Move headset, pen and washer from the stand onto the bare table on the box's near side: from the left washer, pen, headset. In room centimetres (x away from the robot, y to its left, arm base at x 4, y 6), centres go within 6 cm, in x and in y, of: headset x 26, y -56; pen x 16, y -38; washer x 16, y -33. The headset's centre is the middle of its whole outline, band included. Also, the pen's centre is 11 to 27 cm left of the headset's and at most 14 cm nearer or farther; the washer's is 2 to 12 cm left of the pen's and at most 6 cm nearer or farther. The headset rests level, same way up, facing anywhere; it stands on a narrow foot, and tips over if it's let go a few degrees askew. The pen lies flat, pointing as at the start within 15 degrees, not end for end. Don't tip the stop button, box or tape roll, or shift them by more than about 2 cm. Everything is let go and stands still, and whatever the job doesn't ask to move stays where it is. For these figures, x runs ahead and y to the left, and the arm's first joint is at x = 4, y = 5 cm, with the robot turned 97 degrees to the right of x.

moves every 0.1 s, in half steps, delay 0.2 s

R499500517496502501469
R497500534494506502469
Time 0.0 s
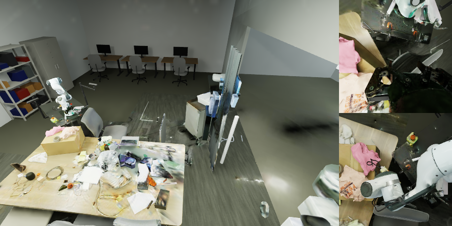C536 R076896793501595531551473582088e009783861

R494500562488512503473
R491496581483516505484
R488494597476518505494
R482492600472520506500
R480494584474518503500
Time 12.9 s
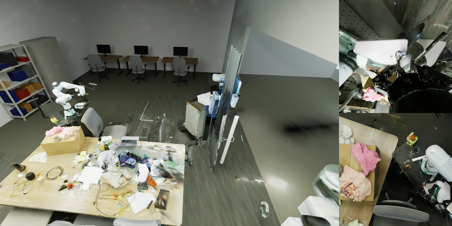C536 R092905884501598478599502514040e000833918

R519436412495492497490
R515448419495490495490
R508462440493492498490
R498466434493492498490
R494466427493492498490
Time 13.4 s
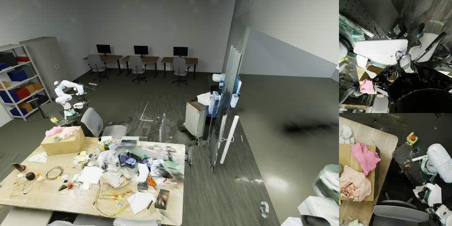C536 R098892866506597478599498516040e000828923

R493462415495490495490
R491468430495492497490
R478470429495496497490e512510513
R468470428e510514514
R459468418496500499490
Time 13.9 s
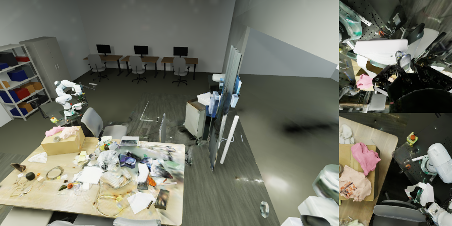C536 R099887853511597476598494519040e000826923

R462470432
R451472435496504499490
R439474438496506501490
R427474433497510503490
R436478447497508503490
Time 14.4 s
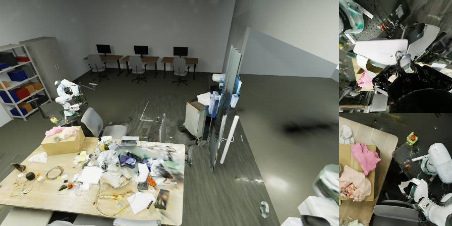C536 R093884839512597478598492516040e000825924

R427480454499508504490
R418482459499508504490
R405482456499510504490e507556531
R418484467499508504490e506554529
R416484467499508504490
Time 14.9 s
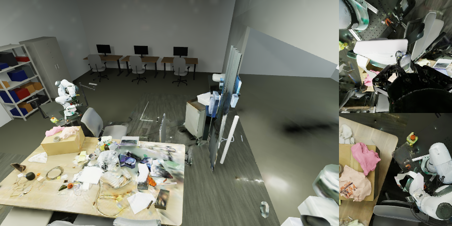C536 R082883827510597479599492509040e000827926

R414484466500508506490
R404482460502510506490
R419484471502508506490
R417484471502508506490
R415484470502508506490
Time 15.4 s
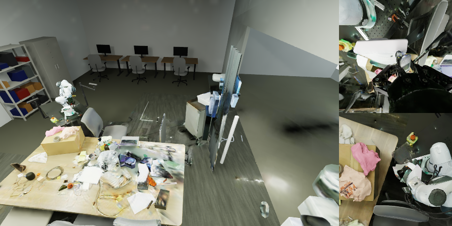C536 R069882819508598480600492502040e000830929

R407484464502510506490
R422484472502508506490
R422486472502508506490
R419486469502508506490
R411486463504510505490
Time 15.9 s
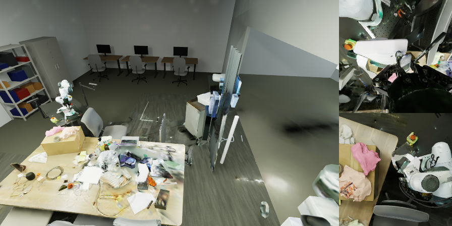C536 R058882811507598481600492496040e000829931

R425486471504508505490
R426490467504508507490
R426490458504508507490
R421490447504510507490
R436488456504506505490
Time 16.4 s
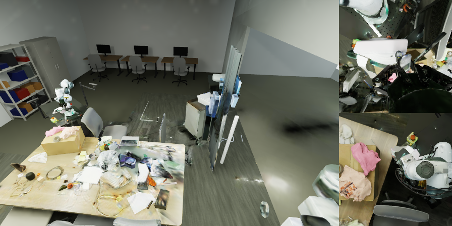C536 R043882804505598482599493488040e009826931

R435490454506508507490
R434488448506508507490
R425486440506510507490
R439484451506506507490
R437486447508512506490
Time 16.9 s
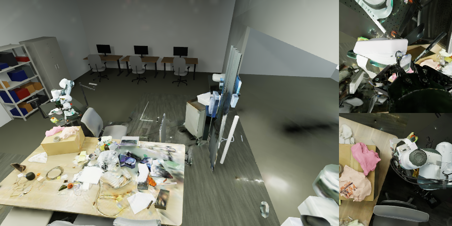C536 R032884796503599483598494481040e017817927

R436490443506518507490
R432492436506522507490
R429496431506528507490
R428498427506534507490
R430500426506536507490
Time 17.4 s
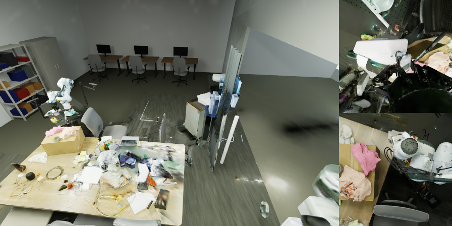C536 R021886786501599485595494470040e024805915

R433502423507538509490
R434504421507538509490
R439504422507536509490
R443508420505536509490
R444510418505538509490
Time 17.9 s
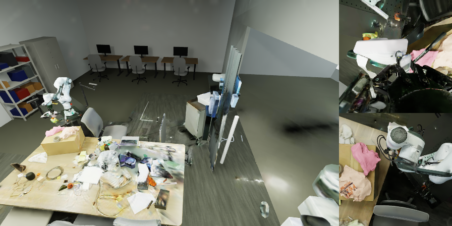C536 R006890773496599487585496447040e028791895

R448510419504536507490
R448512417506536507490
R447512415506536507490
R449512413504536507490
R448514411504536507490
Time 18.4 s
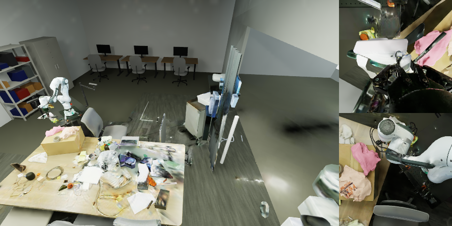C536 R000896761492599490570498429040e027784874

R450514410504538507490
R450514410504538507490
R450514410504538507490
R450514408504538507490
R450512410504536507490
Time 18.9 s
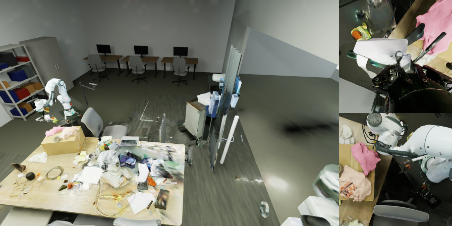C536 R000902749489599493553500415040e022782856

R451512408504536505490
R451512408504538505490
R452510410504538505490
R451510412504538507490
R451508414506538507490
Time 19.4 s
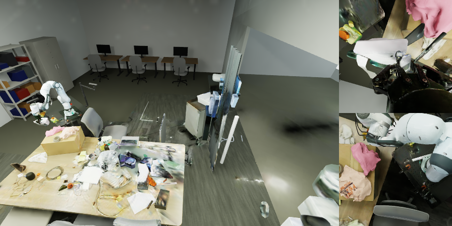C536 R000909733486599496530501404040e012786836

R453506420508538506490
R453506420508538506490
R452506418508538506490
R458502424508534506490
R463506425508536506490e492556419
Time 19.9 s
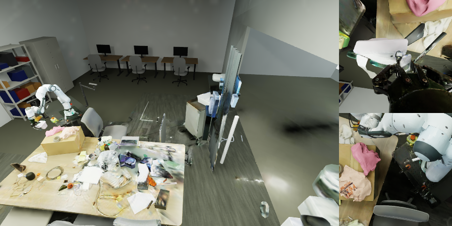C536 R000915721485599500509501400040e005793821

R466510424508540506490e496564418
R477506432508536506490
R486516429507538504490
R488522428507542502490
R493516438506538500490
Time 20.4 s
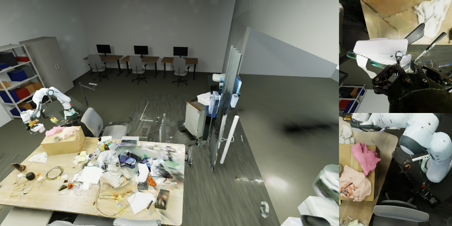C536 R000924709482598505484502401040e000805806

R495526439506534500490
R498534440504532501490
R504526447504526501490
R511536451504518501490
R516542454506510500490
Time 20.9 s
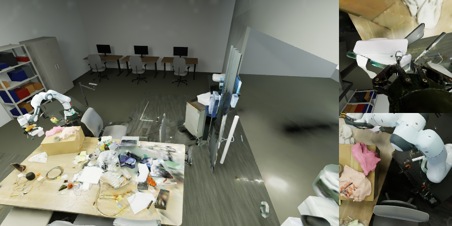C536 R000934701483598509466502406040e000817797

R519548455506506500490
R524556460506504500490
R528560465
R530560467
R533556470
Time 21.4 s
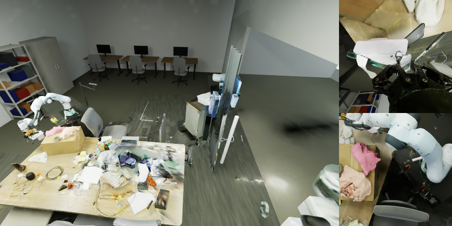C536 R000951695483598511462504408040e000831789

R533548470
R534536472
R528510475e527522484
R527500476e527516486
R527494478
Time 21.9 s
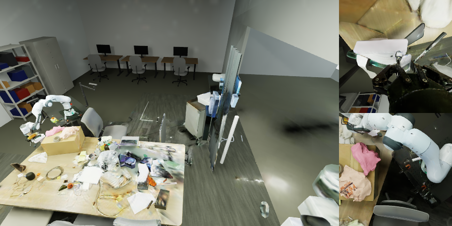C536 R000965695483598512461505408040e000842785

R531494477
R530494479
R528490480
R526488480
R526484480
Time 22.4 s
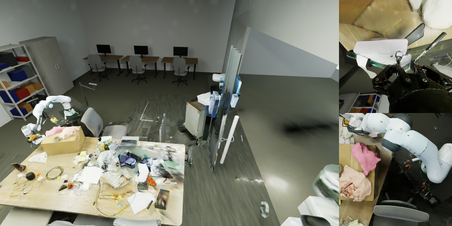C536 R000972694483598512461505408040e000846783

R528484480
R528484480
R528480480
R526476480
R526470480
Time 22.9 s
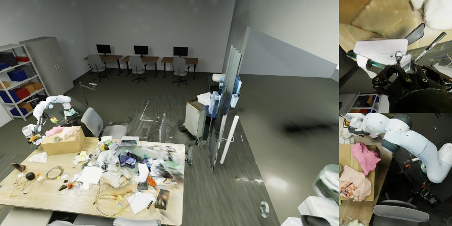C536 R000975694483598512461505408040e000849783

R524468481
R523470485
R519474493
R516476498
R514476498
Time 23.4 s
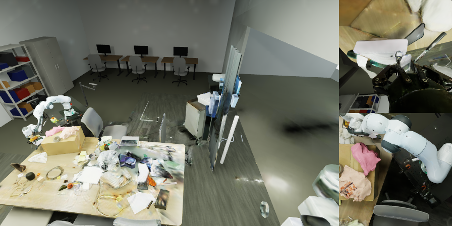C536 R000974692483598511461504408040e000849782

R516476498
R516476498
R518476497
R518476497
R516478500
R513480503
R505484505
R502488508
R498490509
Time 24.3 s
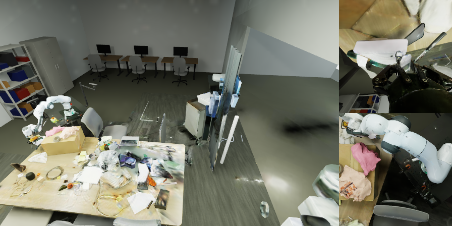C536 R000973690483598511461504408040e000849782

R500490508
R500490508
R502490508
R502490508
R502492506
R502494506
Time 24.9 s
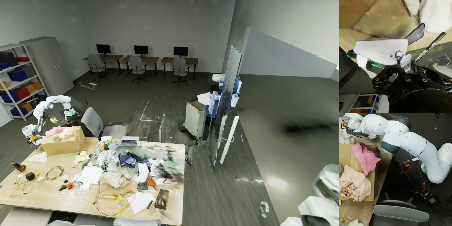C536 R000972691482598512461504408040e000849782

R502496506
R502500506
R502500506
R502500506
R502508506
R502514506501500498490
R502526506
R501536504504500499490
R501544502
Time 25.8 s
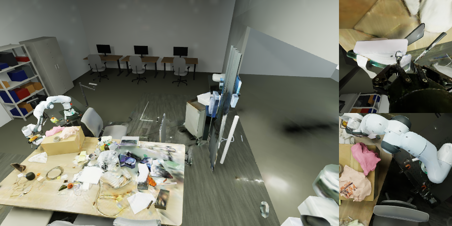C536 R000971691483598513460505408040e000849782

R499544498
R498542492
R497534488
R496530487
R496526487
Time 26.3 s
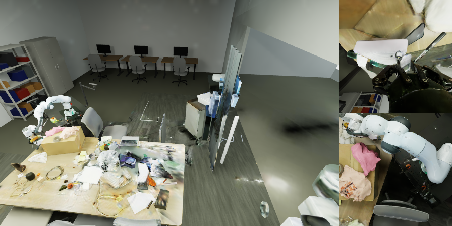C536 R000976693483597515460507409040e000851782

R497526488
R497526488
R497528488
R497524488
R497522488
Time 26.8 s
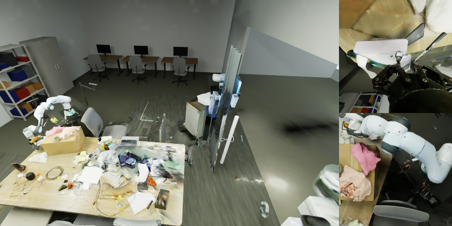C536 R000978693483597515460507409040e000853782

R497518490
R497516490
R497516490
R497516490
R497516490
R497516490
R498516492
R498516492
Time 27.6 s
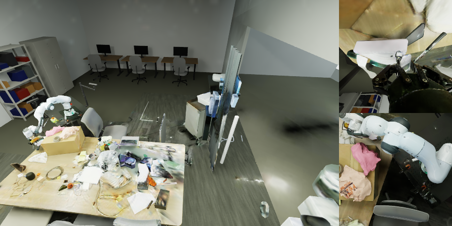C536 R000979693483597515460507409040e000854781

R496512495
R496508495
R497506497
R497506497
R497506497
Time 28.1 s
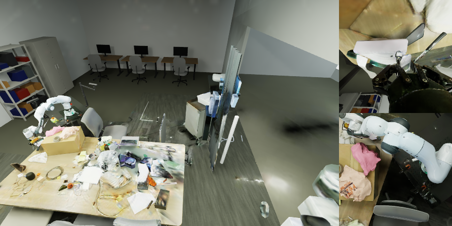C536 R000980692483597515460507408040e000856781

R497506497
R498506499
R498506499
R498506499
R498506499
R498506499
R498506499
R498506499
R498506499
R498506499
R498506499499500498520
R498506499499500498520
R499506498499500498520
R502506499499498498513
R505506503
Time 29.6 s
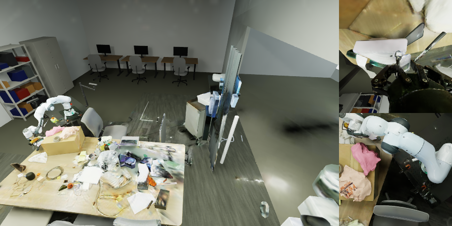C536 R000980691483597514460506409056e000857781

R507508502
R507508502
R507508502
R507508502
R507508502
R507506502
R504504501
hold
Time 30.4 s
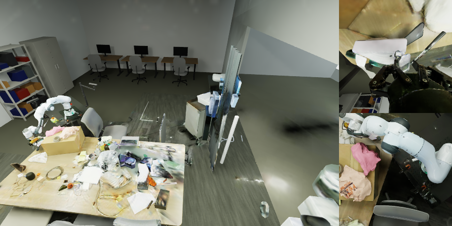C536 R000980691483598514460507409060e000857781

hold
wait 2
R501482498
R505464496
R504436507503496503500
R504410522505494505500
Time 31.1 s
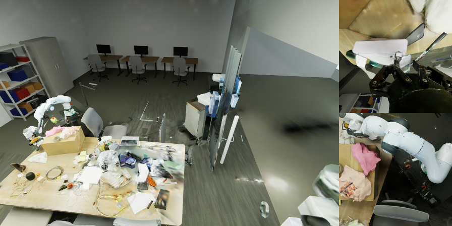C536 R000980691484598514460507408060e000855781

R504390551510488507500
R504378576516484512500
R517374599518482514500
R529372612519482516500
R543376623518482514500
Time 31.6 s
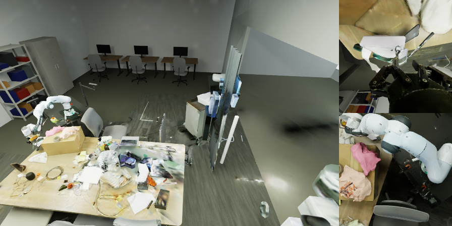C536 R000967692481597514466507406060e000846783

R538406606515488510500
R541408609515488510500e557372557
R545404618516484512500e562372568
R553390631517480516500
R545410608514484513500
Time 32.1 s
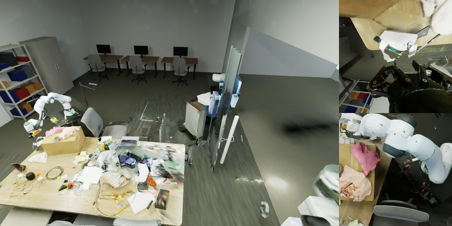C536 R000950703473594520474513404060e006825789

R547420607511486511500
R544434604511488511500
R543440610512488513500
R534452592509492510500
R540458593505492503500
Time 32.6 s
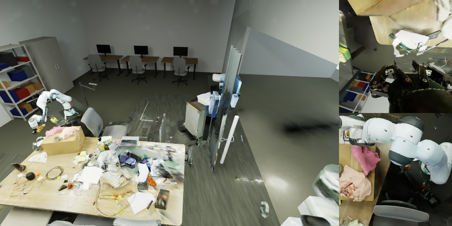C536 R000937717465591524484519403060e014811798

R543462596501492496500
R541464596500492494500
R549470601499490488500
R557478600495488483500
R561486599494486479500
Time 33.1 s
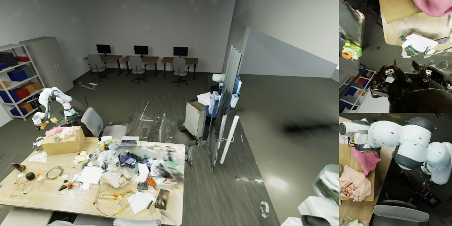C536 R000932729465590526489524404060e017802807

R568496602493488475500
R570502603492488473500
R571506605492490473500
R552504583492492479500
R552506583492492479500
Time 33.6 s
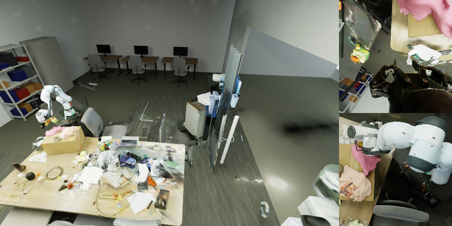C536 R000932743474594524500525403060e017794818

R555508584492492477500
R563512591493492475500
R551508577493494481500
R551508579493494481500
R554512583492492479500
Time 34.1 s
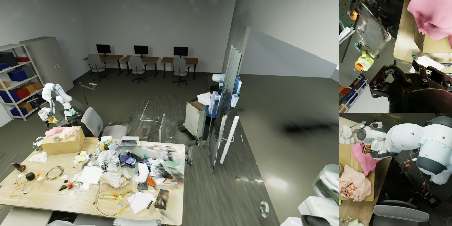C536 R000936757486597522509523403060e017789827

R560516589493492475500
R548512576493494481500
R548514576493494481500
R548518574493494481500
R549520573492492479500
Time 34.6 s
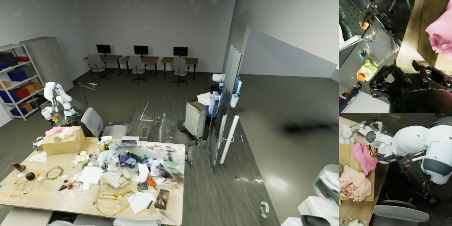C536 R005940768497598521517521404060e017787832

R535514559492494486500
R529512552492496488500
R526510547493498490500
R526510542493498490500
R523508539493498491500
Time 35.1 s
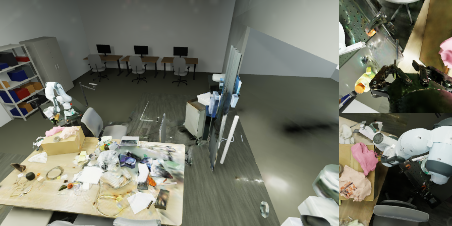C536 R011944776505598520522518404060e018786834

R520506536494498493500
R514502527495500497500
R511502526495500497500
R513502525495500497500
R514504527495500495500
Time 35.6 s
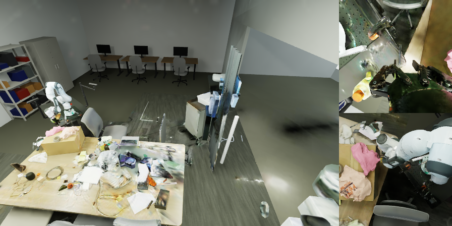C536 R014946780510598519525516405060e018786834

R514504527495500495500
R513504525
R508502523
R507500519
R504498515
